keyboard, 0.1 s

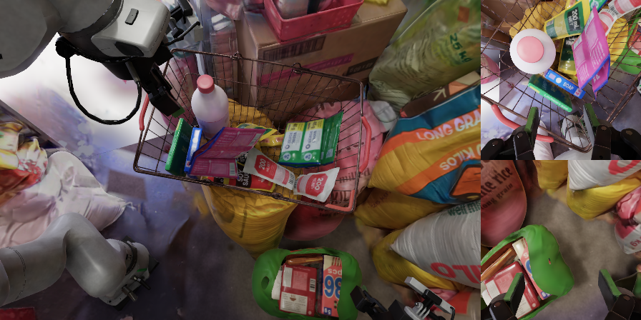R 331 716 -38, 29 88 37, 79 0 -61, 90. L -130 411 319, 23 97 12, 47 -1 -88, 59. Camera 1122, 0 91 42, 100 0 0

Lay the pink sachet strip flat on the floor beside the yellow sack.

L> d14 r1 s4 j1 x1
